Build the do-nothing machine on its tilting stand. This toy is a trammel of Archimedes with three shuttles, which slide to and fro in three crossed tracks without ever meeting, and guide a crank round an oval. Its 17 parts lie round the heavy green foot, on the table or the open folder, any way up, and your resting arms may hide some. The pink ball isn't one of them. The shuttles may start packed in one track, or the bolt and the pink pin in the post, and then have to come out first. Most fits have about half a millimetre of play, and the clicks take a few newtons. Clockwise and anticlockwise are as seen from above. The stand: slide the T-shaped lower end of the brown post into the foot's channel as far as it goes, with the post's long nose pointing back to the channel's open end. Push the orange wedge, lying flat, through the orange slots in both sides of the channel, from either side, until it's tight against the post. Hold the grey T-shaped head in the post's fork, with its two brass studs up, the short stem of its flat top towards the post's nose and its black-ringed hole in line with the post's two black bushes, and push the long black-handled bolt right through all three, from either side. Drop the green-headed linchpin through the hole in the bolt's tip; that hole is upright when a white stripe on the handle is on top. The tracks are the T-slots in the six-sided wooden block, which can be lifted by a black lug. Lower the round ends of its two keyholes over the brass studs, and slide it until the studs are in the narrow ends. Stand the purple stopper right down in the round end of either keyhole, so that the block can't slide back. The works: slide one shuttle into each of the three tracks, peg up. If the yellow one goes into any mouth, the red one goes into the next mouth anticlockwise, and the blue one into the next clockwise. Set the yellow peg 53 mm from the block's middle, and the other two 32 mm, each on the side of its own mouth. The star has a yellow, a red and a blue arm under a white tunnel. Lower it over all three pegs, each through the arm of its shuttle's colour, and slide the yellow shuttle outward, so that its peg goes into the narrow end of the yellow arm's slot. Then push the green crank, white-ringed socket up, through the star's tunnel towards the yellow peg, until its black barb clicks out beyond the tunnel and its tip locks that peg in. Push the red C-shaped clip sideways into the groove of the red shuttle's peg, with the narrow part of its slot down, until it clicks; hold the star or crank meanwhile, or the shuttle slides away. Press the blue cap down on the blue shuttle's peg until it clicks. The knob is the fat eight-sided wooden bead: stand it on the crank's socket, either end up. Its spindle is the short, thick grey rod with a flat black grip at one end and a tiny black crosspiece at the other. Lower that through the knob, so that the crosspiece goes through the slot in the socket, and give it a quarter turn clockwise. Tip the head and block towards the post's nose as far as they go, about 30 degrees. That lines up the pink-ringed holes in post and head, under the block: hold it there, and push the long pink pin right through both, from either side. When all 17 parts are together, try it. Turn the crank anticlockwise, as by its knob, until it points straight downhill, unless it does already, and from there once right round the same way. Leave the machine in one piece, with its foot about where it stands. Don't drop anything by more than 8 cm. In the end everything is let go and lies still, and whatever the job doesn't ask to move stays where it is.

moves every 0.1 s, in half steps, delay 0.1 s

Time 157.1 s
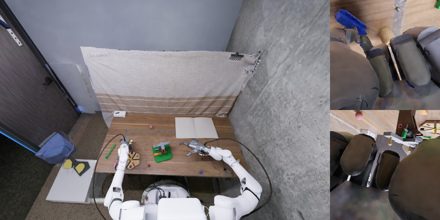C548 R547781384428569493547540422093e635731294 L414821415500600501444499583006e422759287

L507502517
L506502515
L507506512
L509506513
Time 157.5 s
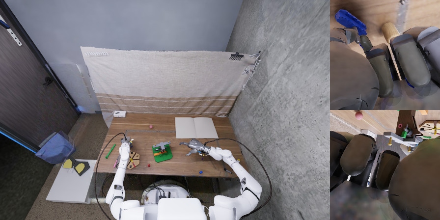C548 R547781384428569493547540422093e635731294 L415821418500600501444499583006e423759290

L507504510
L504504507
L502508504
L503506501
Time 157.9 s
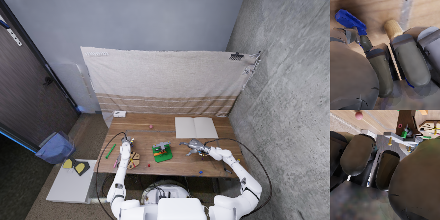C548 R547781384428569493547540422093e635731294 L416822419500600502444498583006e424759291

hold
hold
hold
L502500499502500499525
L502500499502500499525
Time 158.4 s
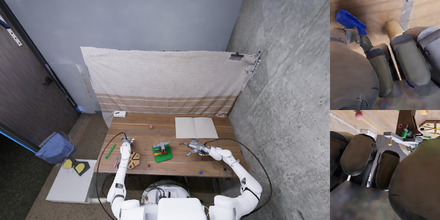C548 R547781384428569493547540422093e635731294 L416823419499600502444498583010e424759291

L500500500500500500516
hold
hold
hold
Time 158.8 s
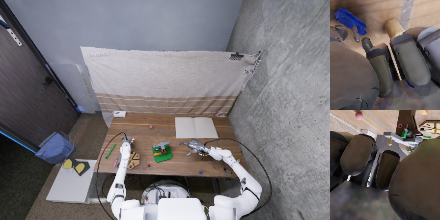C548 R547781384428569493547540422093e635731294 L416822420500600502444498583025e424759291

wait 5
L501480497
L501458497
L499446485503500501531
L497448470503500501531
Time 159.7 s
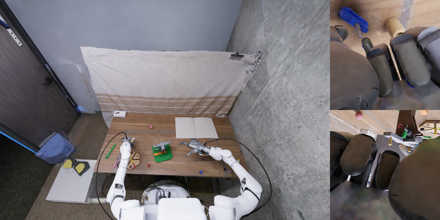C548 R547781384428569493547540422093e635731294 L417817418500600502444499583041e423759288

L503468446501500502516
L505478434
L505488434
L505488432
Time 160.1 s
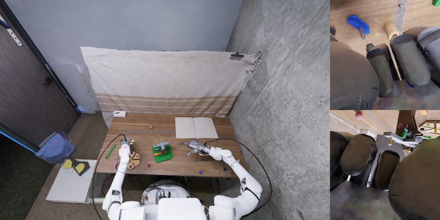C548 R547781384428569493547540422093e635731294 L419812406500600502444499583055e419760278

L505486429e471494434
L506486426e471490432
L508488426
L510488425501502502500
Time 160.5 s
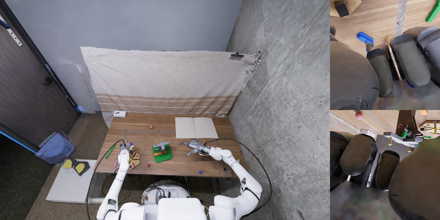C548 R547781384428569493547540422093e635731294 L421810393500600502444498583055e415759266

L508488426
L506488426
L506488431
L505490441
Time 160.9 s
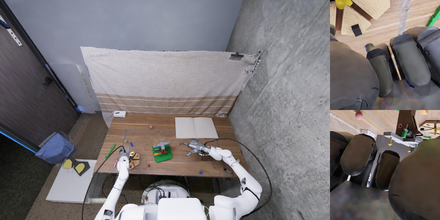C548 R547781384428569493547540422093e635731294 L423808379499600502445498583055e413758253

L503490455
L502492465
L503492471501502502500
L501492477e490486478
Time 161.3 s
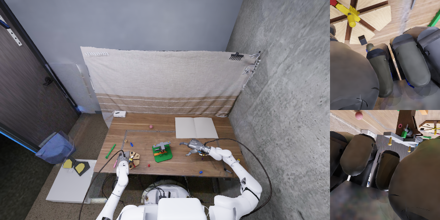C548 R547781384428569493547540422093e635731294 L424807371499600502445498584055e412756245

L501492481
L500492484
L501494486
L501492488
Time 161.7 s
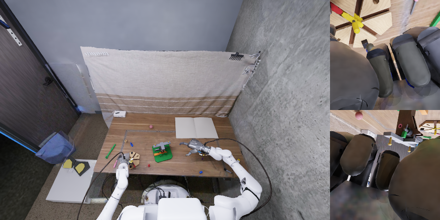C548 R547781384428569493547540422093e635731294 L425807367499600502446498584055e412755242

L501492488
L500494491
L498496496
L498496501
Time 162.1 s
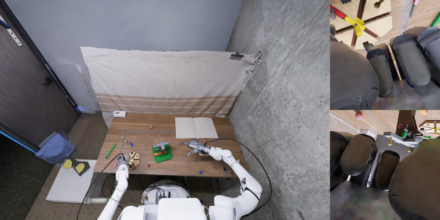C548 R547781384428569493547540422093e635731294 L425807365498600502446498584055e412754240

L497494504
L499494503
L499496503
hold
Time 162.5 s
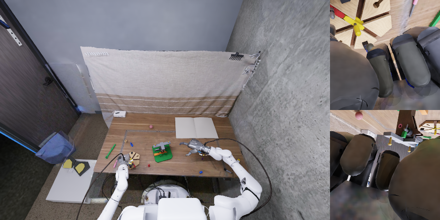C548 R547781384428569493547540422093e635731294 L425806365498600502446497584055e412754240

hold
hold
L499512519500500500472
L497524538500500500472
L498534544498500501489
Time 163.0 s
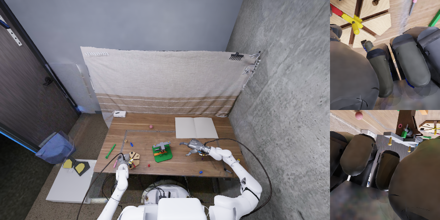C548 R547781384428569493547540422093e635731294 L424808369498600503445497584027e412755242

L500532538
L501524527
L502524517
L503526510
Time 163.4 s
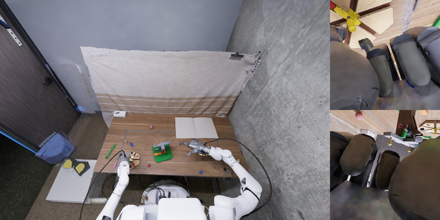C548 R547781384428569493547540422093e635731294 L423813375498600502445497583027e413757248

L503526505
L504518503
L503514501
L502516499
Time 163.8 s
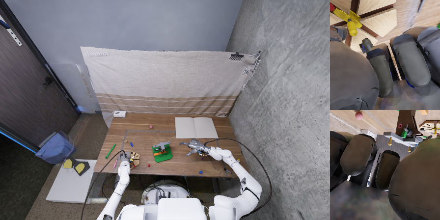C548 R547781384428569493547540422093e635731294 L424816375498600502445497583027e414758249

L502518499
L504514498
L504512498
L502512499
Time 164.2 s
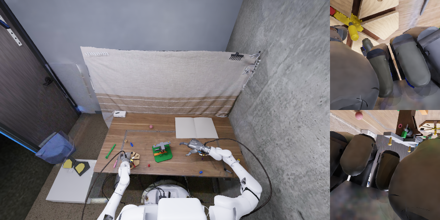C548 R547781384428569493547540422093e635731294 L423818376498600502445497583027e414759249

L502512499
L504506498
L504504498
L504502498
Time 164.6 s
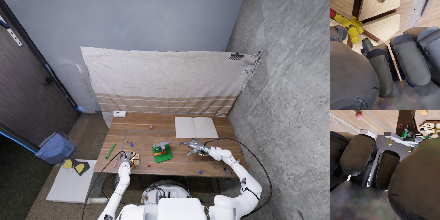C548 R547781384428569493547540422093e635731294 L424819375498600502445497584027e415759249

L504502498
L504502498
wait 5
L500500500500500500472
L500500500500500500472
L500500500500500500494
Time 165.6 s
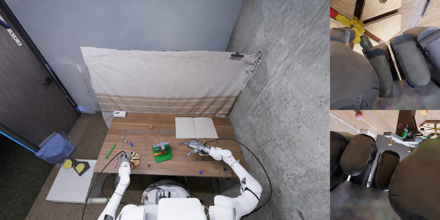C548 R547781384428569493547540422093e635731294 L424820375498600502445497584008e415759249

L498500501500500500494
L498500501500500500494
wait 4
L491500514
L483500527
L477500533
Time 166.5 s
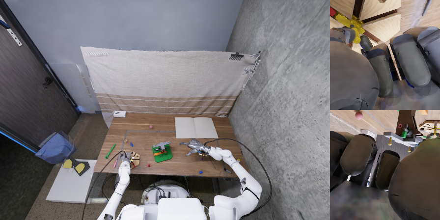C548 R547781384428569493547540422093e635731294 L422820378498600502445497584008e415759251

L477498533
L478498532
L479500534
L478500535
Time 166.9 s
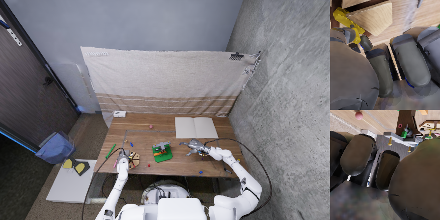C548 R547781384428569493547540422093e635731294 L418820384498600502445498584008e414759256

L478498535
L477498533
L479500534
L479500534
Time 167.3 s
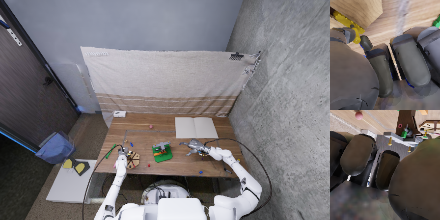C548 R547781384428569493547540422093e635731294 L414820390498600502445498584008e414759262

L479498534
L480498531
L483498527
L486500521
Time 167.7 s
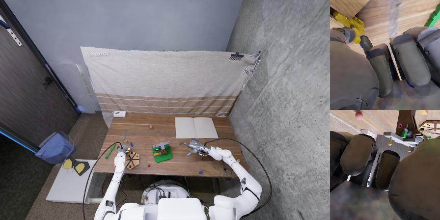C548 R547781384428569493547540422093e635731294 L410820396498600502445498584008e414758267

L491500514
L494500510
L494500510
L491500514
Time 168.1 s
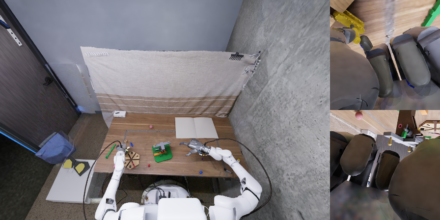C548 R547781384428569493547540422093e635731294 L409820398498600502445497584008e414758270

L491500514
L491498514
L495500507
L497500504
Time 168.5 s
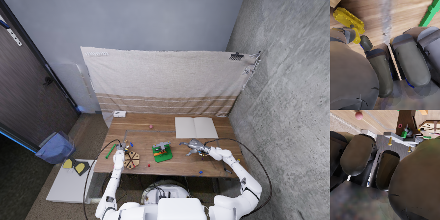C548 R547781384428569493547540422093e635731294 L407819401498600502445497584008e414758272

hold
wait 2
L497500504
L495502507497500504494
L495502507
